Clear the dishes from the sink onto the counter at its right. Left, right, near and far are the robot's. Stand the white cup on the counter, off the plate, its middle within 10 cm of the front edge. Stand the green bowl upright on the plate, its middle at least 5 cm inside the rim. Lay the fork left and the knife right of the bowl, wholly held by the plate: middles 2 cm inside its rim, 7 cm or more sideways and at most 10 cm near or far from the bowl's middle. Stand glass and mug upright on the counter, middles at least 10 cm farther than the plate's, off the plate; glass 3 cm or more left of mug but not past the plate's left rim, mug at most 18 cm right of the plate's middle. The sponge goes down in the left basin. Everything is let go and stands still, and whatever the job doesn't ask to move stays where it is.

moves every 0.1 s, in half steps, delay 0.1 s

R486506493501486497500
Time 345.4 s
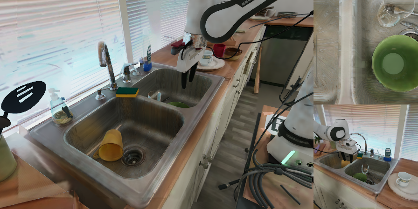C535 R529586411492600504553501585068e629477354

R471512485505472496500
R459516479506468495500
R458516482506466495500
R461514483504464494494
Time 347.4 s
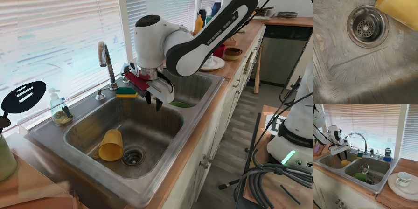C535 R490602390499598519430486570050e595484371

R460514481506466495500
R460514481506466493494
R459516484504464494494
R457514485504464494494
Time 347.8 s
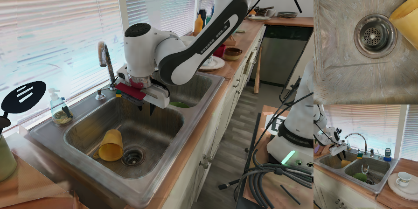C535 R482605386498597522413487548044e589487373

R458514482506464495500
R459514479506464495500
R459516479506466495500
R459516484506466493500
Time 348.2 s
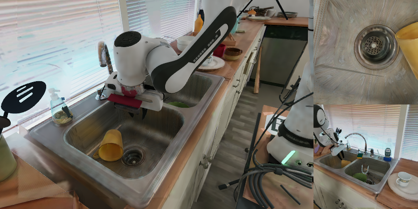C535 R474608381495597525403489522042e582492374

R457516483506464493500
R458514482506464493493
R461512483506466495493
R476508491504480498500
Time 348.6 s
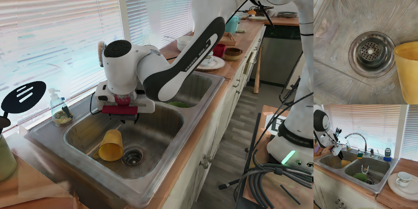C535 R466611377493596528400494495035e576496375

R479506492504484498500
R479506492503480496500
R474508488503482496500
R481508493501488497500
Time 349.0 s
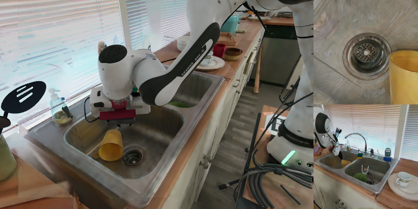C535 R462613375491595528402496482035e573499375

R486502498502488499500
R487502495502488499500
R486506493502490499500
R486506493501490497500
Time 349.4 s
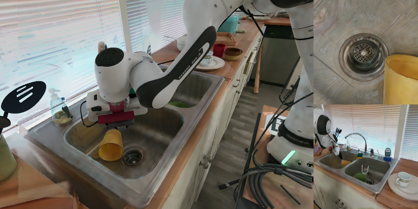C535 R459614374489595529403497474035e571501375

R487504495503488496500
R489500496502492499500
R495500498
hold
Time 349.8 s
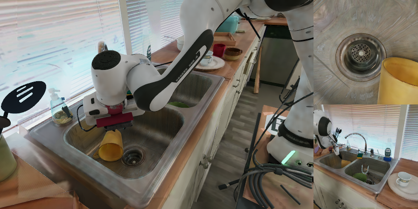C535 R457614373489595529405498469035e569503375

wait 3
R500528491504502500500
R501554479508504503500
R500574471511504504500
R497568475511504504500
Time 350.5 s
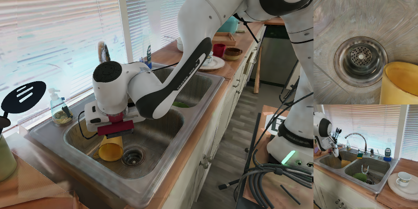C535 R458624369488594533404498471035e566506373

R496550486510504502500
R492554502505502502500
R490564516
R489560523501502502500
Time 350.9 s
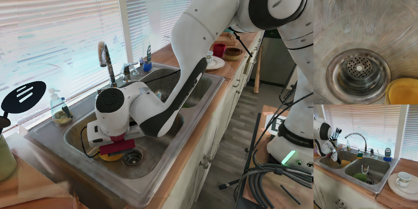C535 R458636368488592537404499472035e561513371

R490554520
R490544516
R491534513
R492524511
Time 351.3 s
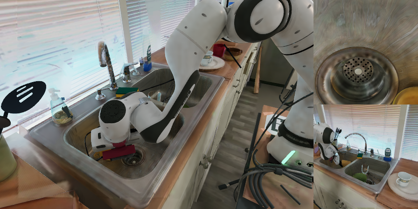C535 R456647372488592537404499473035e557519372

R495506504503500501465
R498498501503500501465
R500498500500500500481
R500498500500500500489
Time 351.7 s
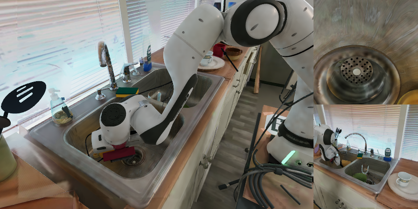C535 R456647373488592538404498473012e556519372

R500498500500500500489
R500498500500500500489
R501464502
R504428503
R514394511497506504490
R527388516494512507490
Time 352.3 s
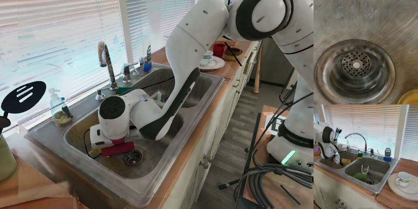C535 R456635373487592538403497475012e561513373

R545404525488516512490
R552412531486518518490
R560416538485522520490
R564416538485524520490
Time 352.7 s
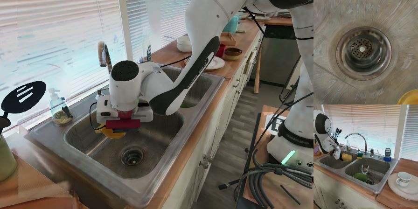C535 R466616380481593531402484490012e577496374

R563418535485524520490
R564418536485524520490
R564418536485524520490
R564418536483522521490
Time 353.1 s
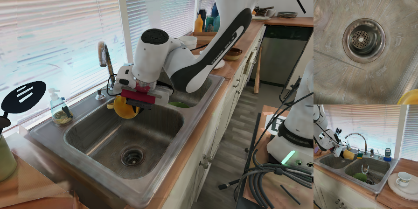C535 R479599388473593525405469511012e596484370

R563418535483522521490
R561418535485524520490
R561418535485524520490
R559416536485522520490
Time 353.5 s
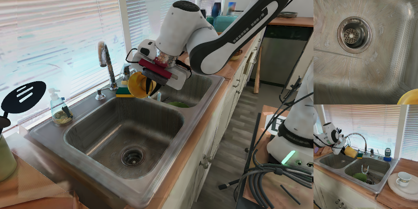C535 R491582396463590521415458532012e616478361

R562418537483522521490
R559418536483522521490
R561418535485522520490
R561418535485522520490
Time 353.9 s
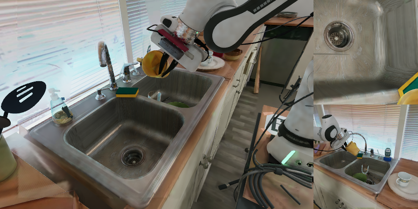C535 R504566405453586518430451551012e635477353

R551428529486518518490
R542440524489516514490
R519470511494508507490
R503490501
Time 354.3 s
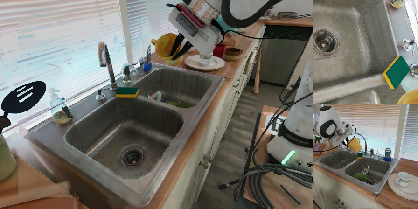C535 R513554411447583518441449563012e648480349

R495500498
R494496501
R496494502
hold
